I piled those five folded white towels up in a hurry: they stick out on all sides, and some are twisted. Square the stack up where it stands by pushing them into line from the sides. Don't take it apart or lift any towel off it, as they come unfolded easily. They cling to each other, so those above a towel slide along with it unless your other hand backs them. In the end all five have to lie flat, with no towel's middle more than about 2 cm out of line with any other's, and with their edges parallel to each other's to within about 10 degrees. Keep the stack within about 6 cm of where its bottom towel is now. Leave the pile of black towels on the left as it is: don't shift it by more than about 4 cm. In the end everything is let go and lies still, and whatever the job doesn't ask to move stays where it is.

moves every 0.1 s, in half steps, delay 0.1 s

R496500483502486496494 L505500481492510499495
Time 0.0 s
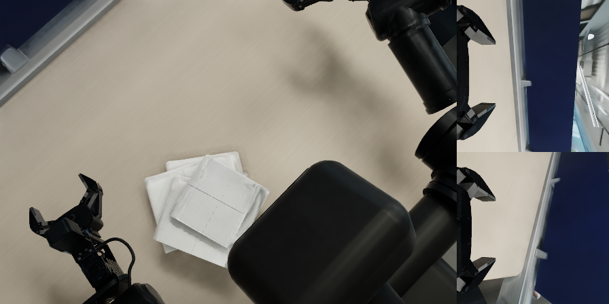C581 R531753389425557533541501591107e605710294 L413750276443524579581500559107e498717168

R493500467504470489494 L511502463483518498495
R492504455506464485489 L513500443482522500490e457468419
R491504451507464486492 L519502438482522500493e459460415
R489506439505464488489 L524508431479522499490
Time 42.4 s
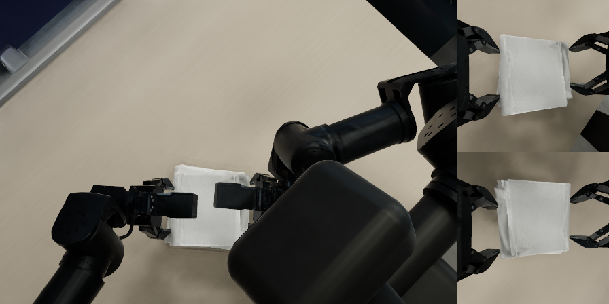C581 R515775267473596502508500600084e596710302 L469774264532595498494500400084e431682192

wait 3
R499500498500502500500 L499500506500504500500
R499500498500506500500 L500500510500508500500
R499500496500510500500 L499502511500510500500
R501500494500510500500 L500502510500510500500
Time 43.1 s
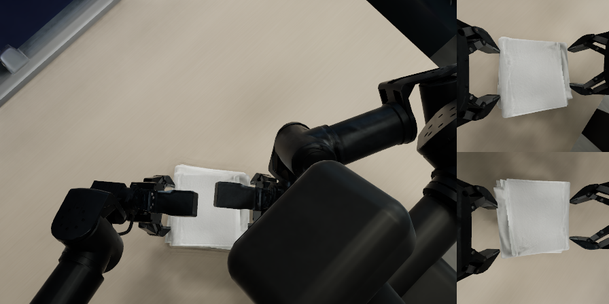C581 R515775267473596503511500599084e596710302 L469774266532595497491500400084e431682194

R501502494500506500500 L499502506500506500500
R499500496
hold
hold
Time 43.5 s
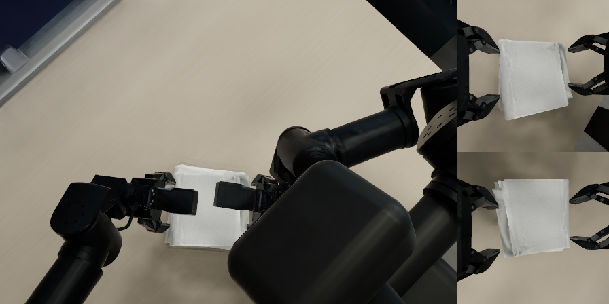C581 R515775267473596504514500599084e597710300 L469774267532595496487501401084e431682196

hold
hold
hold
hold
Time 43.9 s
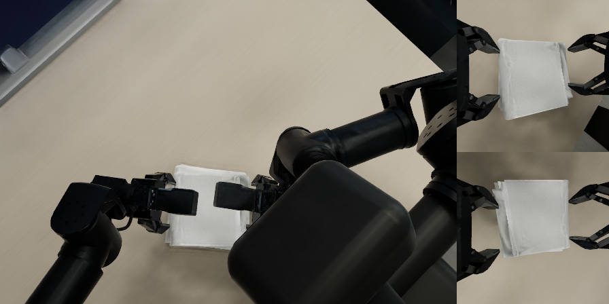C581 R515775267473596504515500599084e597711300 L469774267532595496487500401084e431682196

hold
hold
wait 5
R512492498500502503500 L487492503499500498500
R525484495501502507500 L475484505499500496500
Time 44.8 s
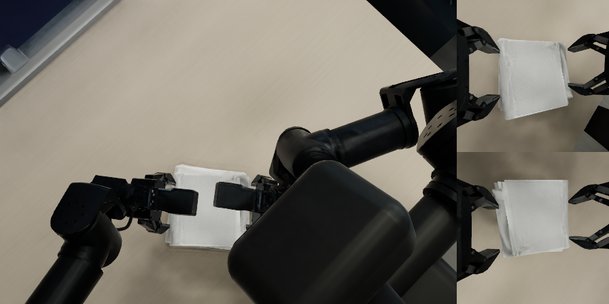C581 R515774266472596504515500599084e598710300 L469774267533594496487500401084e431682196

R549490491502494512512 L449488511499496493512
R560498485501488514512 L435498509498492491512
R560502485500488510509 L438502510499490493509
R548504489501492507513 L451502507501494494513
